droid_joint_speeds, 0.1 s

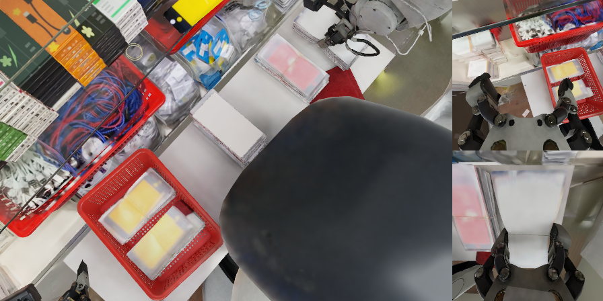R joints 55 -32 -114 -102 29 -1 0, 307 -503 54, 34 1 -94, 2 -100 -1, 81. L joints 109 -79 -121 -134 51 -29 -60, 359 334 224, 79 -25 -56, -29 -96 1, 120. Camera 169 49 1100, 13 -14 -98, -74 -67 0

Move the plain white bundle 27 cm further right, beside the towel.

[-0.55, 0.19, 0.49, 0.25, -0.09, 0.06, -0.03, 0.67, 0.00, 0.00, 0.00, 0.00, 0.00, 0.00, 0.00, 0.00]
